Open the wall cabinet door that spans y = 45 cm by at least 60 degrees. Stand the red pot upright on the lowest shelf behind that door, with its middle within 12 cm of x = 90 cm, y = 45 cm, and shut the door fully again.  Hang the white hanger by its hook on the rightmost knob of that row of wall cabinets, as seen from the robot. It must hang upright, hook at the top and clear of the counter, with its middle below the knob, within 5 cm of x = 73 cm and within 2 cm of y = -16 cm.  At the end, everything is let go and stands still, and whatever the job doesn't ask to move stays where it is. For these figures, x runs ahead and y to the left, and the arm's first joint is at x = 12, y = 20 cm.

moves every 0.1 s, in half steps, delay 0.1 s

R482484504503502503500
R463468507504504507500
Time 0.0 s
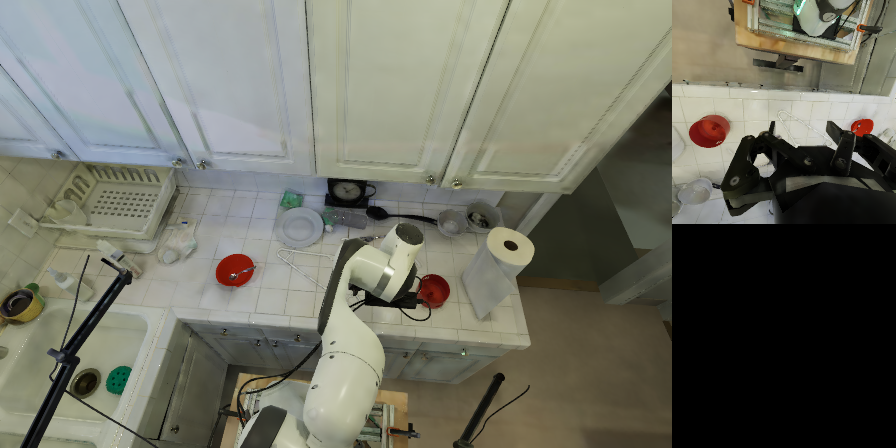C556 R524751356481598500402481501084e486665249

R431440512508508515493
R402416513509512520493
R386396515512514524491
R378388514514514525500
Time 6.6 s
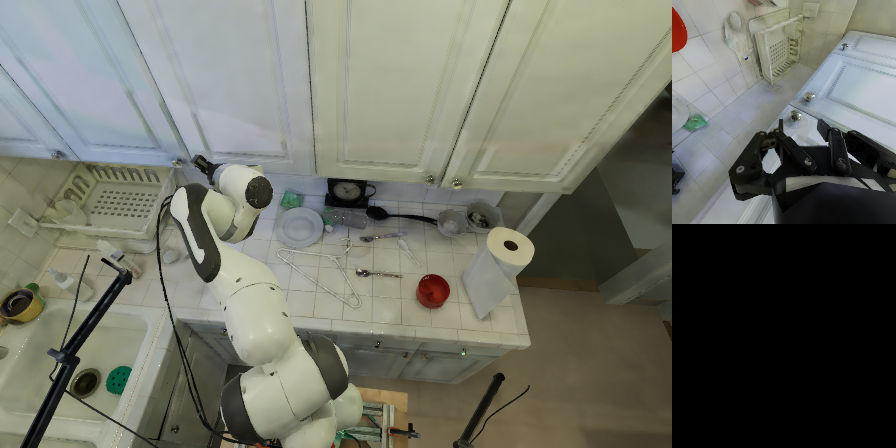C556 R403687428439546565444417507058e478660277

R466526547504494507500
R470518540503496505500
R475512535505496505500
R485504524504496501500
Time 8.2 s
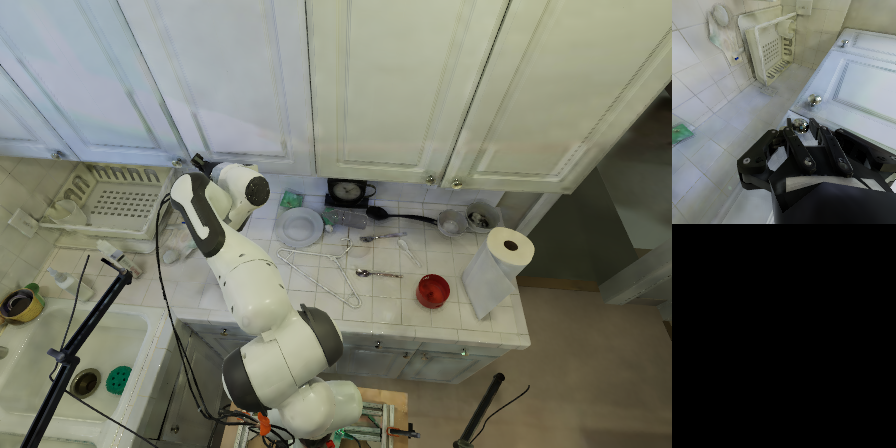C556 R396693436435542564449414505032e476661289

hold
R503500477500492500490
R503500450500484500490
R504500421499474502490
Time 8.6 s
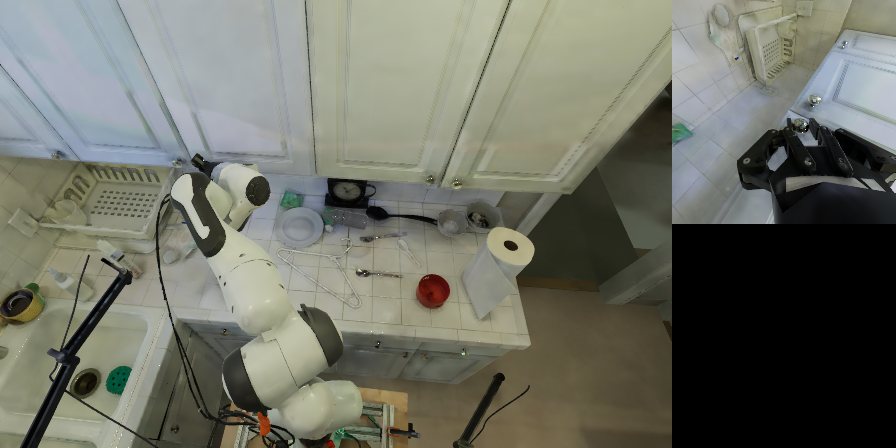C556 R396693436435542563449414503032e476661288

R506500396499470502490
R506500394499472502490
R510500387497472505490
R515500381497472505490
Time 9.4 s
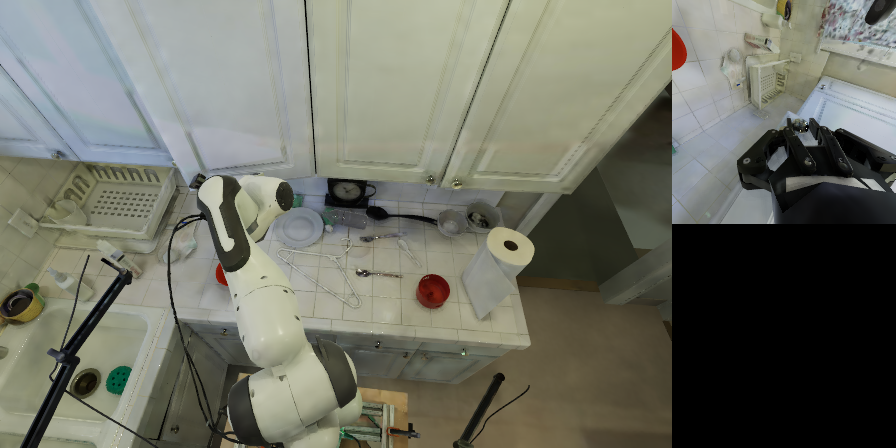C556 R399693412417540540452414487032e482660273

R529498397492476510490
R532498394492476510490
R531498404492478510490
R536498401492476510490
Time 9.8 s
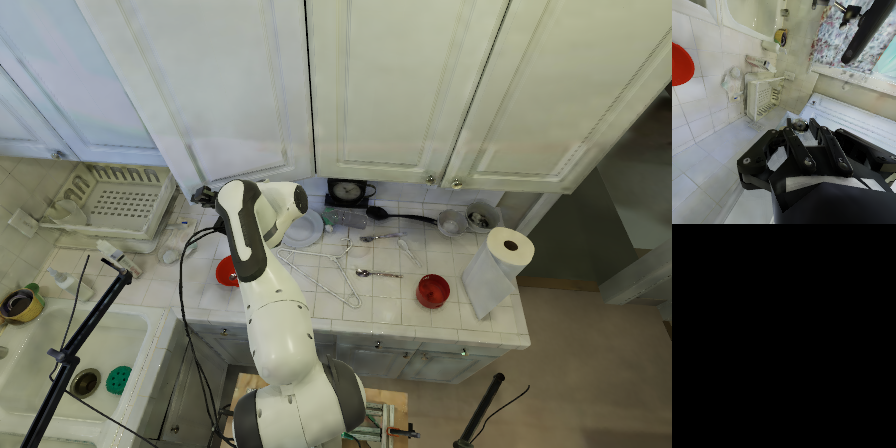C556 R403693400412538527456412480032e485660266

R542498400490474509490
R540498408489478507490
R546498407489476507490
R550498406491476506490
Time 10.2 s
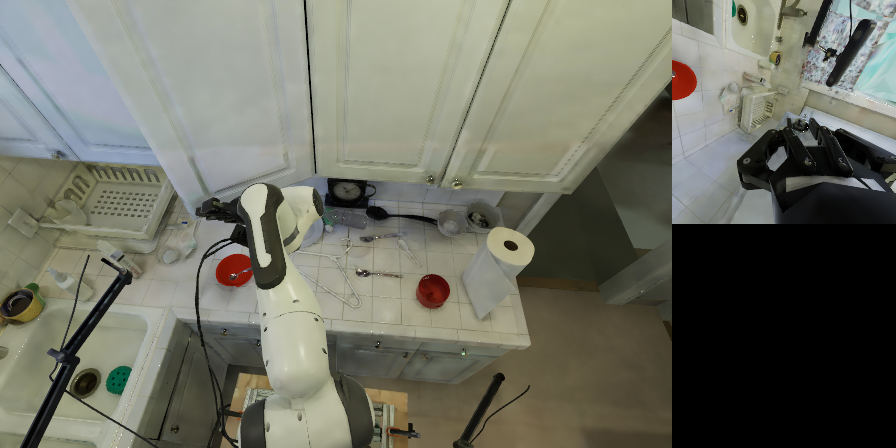C556 R408692390408535516462411476032e488661262

R548498415491478504490
R553498413491478504490
R558498414491478504490
R553498422491482504490
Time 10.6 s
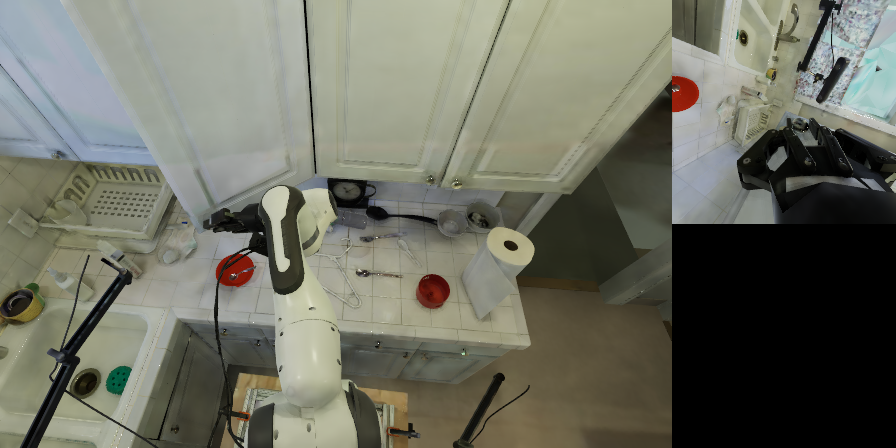C556 R415692379406533503468410472032e490662259

R560498422491482504490
R566498423491482504490
R561498428491484504490
R566498431491486504490
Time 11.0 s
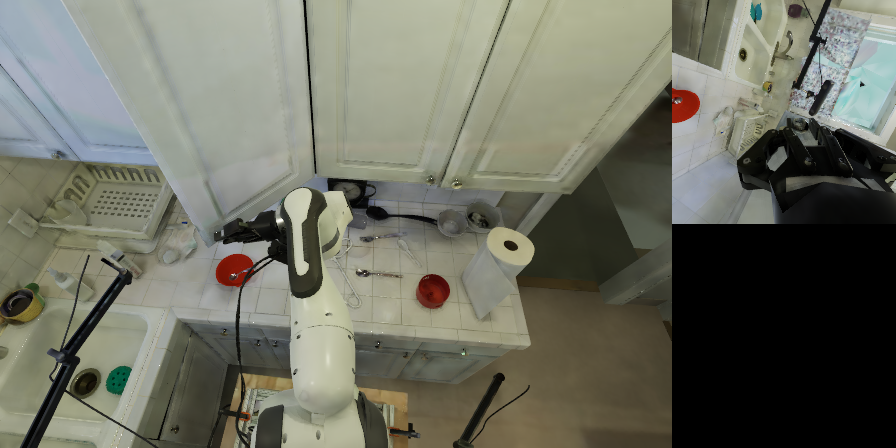C556 R424692370405530491474409469032e493663257

R570498432493488506490
R565498437493490504490
R572498440493492504490
R578498438495492505490
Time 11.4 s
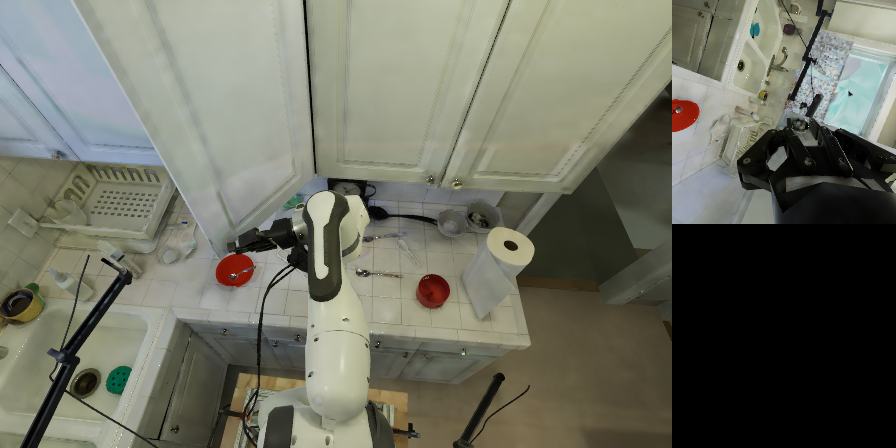C556 R435692361405527483480408467032e496664255

R568498447495494503490
R572498450495496505490
R577498451495498505490
R578498455495500505490
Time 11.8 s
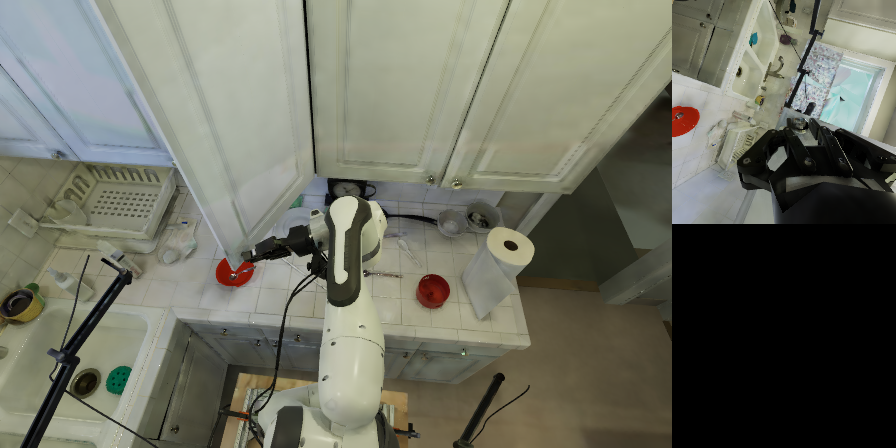C556 R444692356405523479485407466032e497664254

R577498459495500505490
R565498464497502505490
R555498471
R534498478496502499520
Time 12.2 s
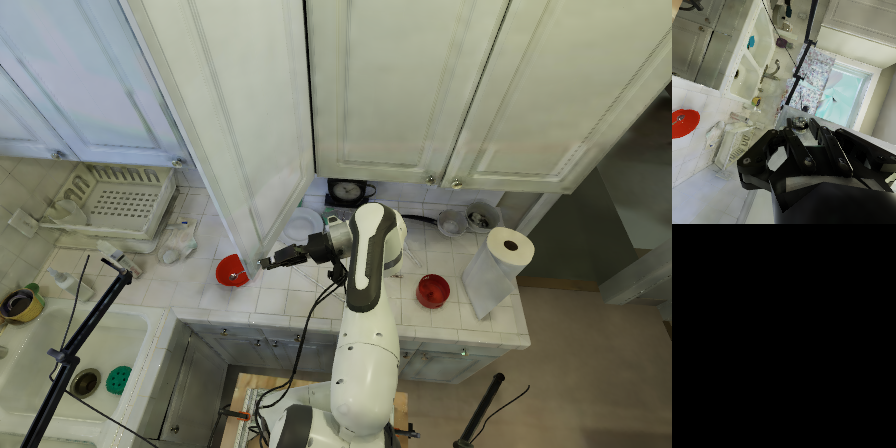C556 R455692351404519478489407465032e499665252

R519498483495500497520
R507498486495500497520
R501498485493500496513
R499502486493498496505
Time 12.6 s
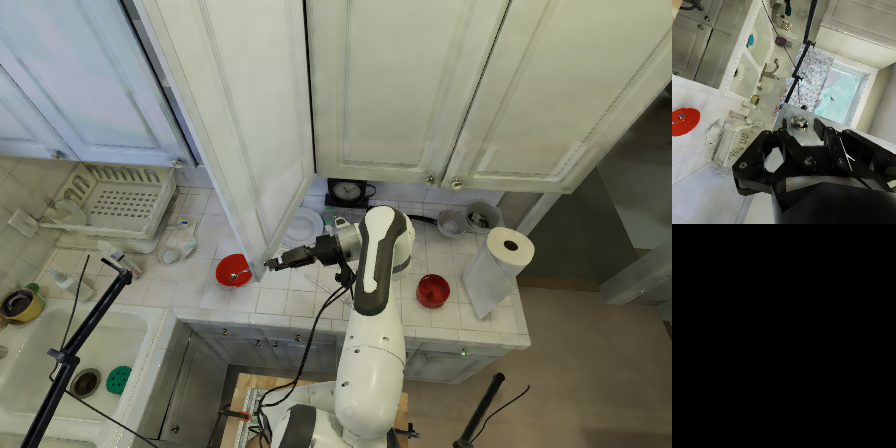C556 R459692351404518480490407464052e499665252

R499502486493498496500
R499502488493500496500
R498504490493500496500
R498504492495500495500
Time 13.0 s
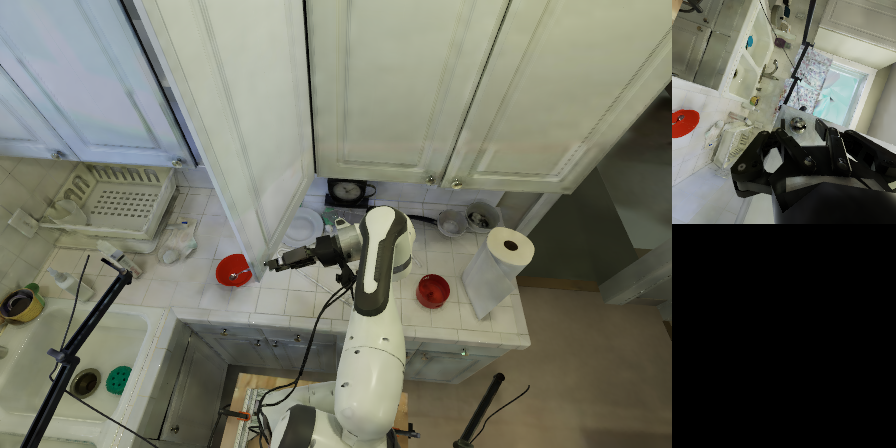C556 R459691349404518479490407466052e499665252

R497504495
R498502499
hold
R514500505502506501500
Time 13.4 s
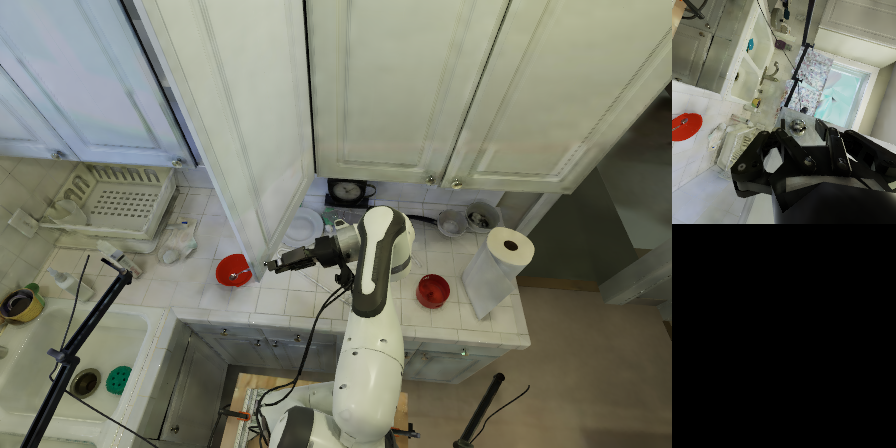C556 R459692349404519478489406467052e498665251

R527498508505510503500
R529496510505512503500
R531496509505512505500
R527496508507512504500
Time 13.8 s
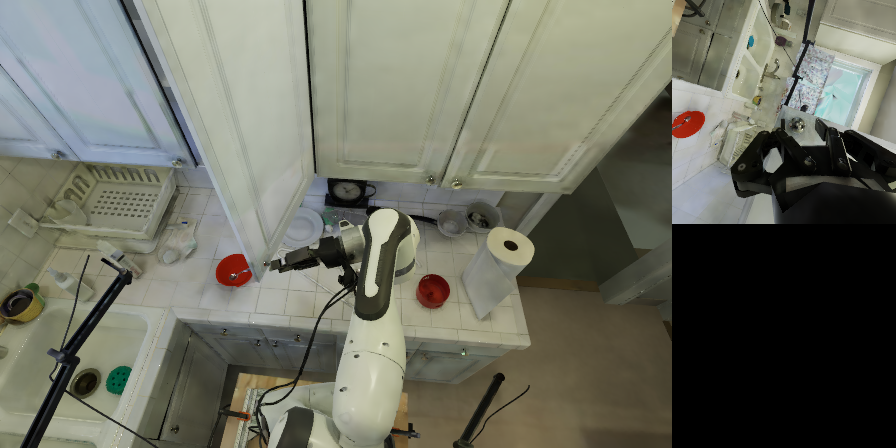C556 R461691349404519482488406467052e498666250

R525498509507512504500
R521500509507510504500
R519502510507510504500
R519502512507510504500
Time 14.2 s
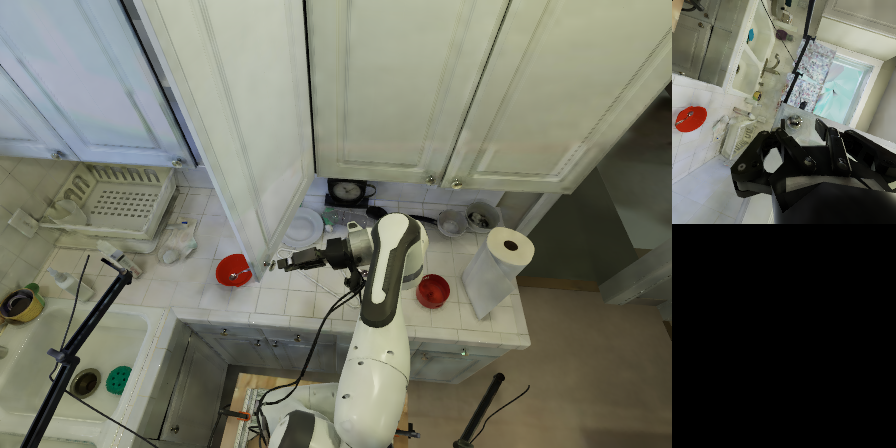C556 R465690349403518486488407466052e498666248

R515504513507510503500
R511504512507508503500
R506506509507506503500
R502506510505504503500
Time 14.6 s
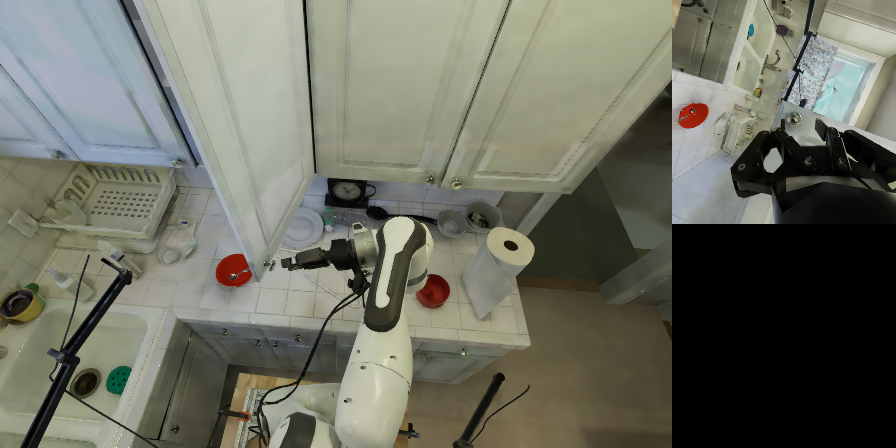C556 R467689350402517489487407466052e498667248

R502506510505504503500
R502506510505504503500
R502504508
R499502504
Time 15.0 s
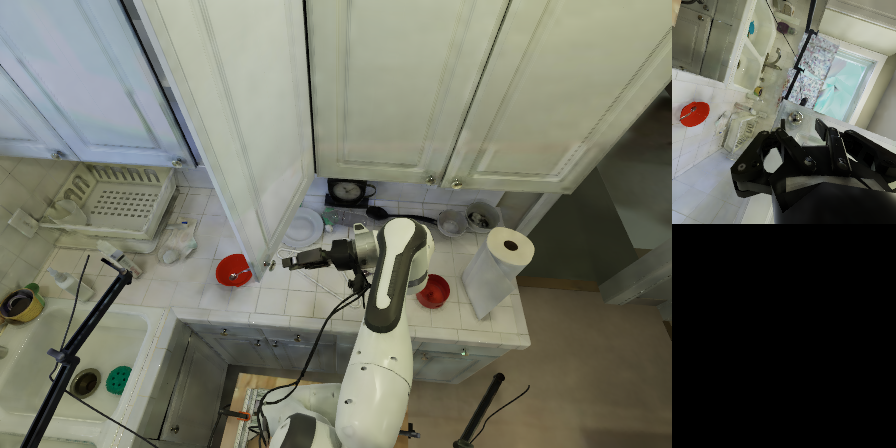C556 R468690351402517491487407466052e498667247

hold
R496498501
R496496501
R496496501
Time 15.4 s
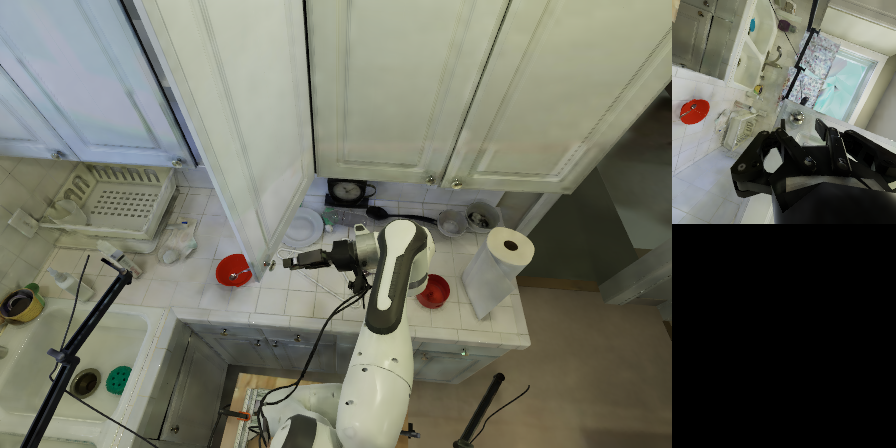C556 R468691351402517492487408464052e498667247

R499496502
hold
hold
hold
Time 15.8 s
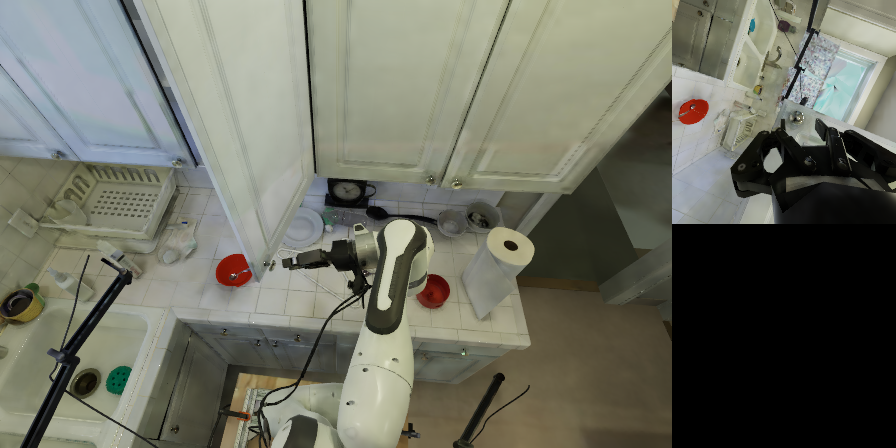C556 R467691351402517491488408464052e498667247

hold
R508512515499508496500
R515526529500514492500
R527546543501524487500
R536564549501530485500
